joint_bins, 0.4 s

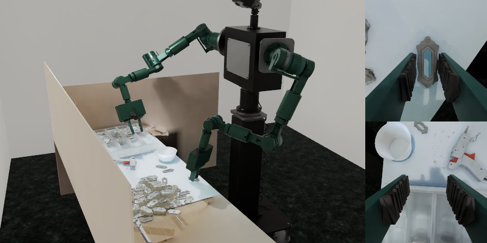R joints -39 64 51 -40 73 84 -86, 516 -241 149, -18 42 -89, 98 18 -11, 46. L joints 70 92 -51 -81 -11 83 -1, 335 173 33, 15 -20 -97, -80 -60 0, 27. Camera 944 1679 916, -32 -88 -34, -94 34 0

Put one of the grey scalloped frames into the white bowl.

128 128 128 128 128 128 128 146 122 131 135 134 123 123 127 67
